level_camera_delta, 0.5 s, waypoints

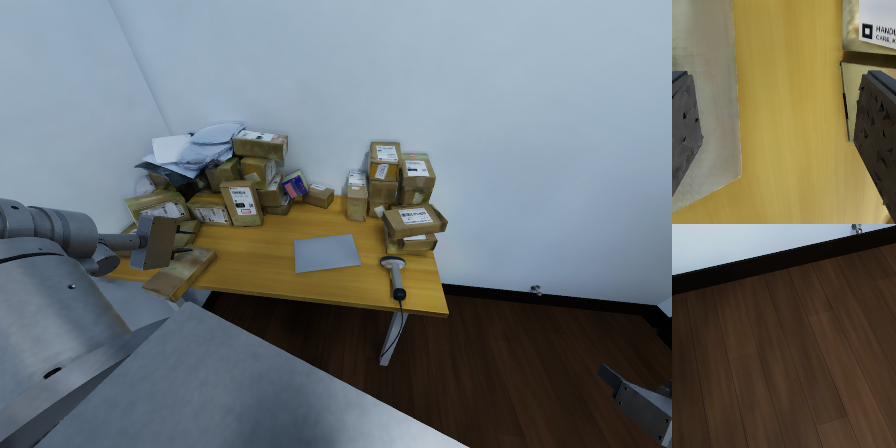R 583 526 137, 34 62 71, 90 -1 -43, 78. L -503 551 556, 16 68 71, 18 -73 66, 50. Base. Head 24 40. Camera 645, 0 65 76, 100 0 0

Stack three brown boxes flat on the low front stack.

R500500500 L447494365536481493528 B500500501 E500500
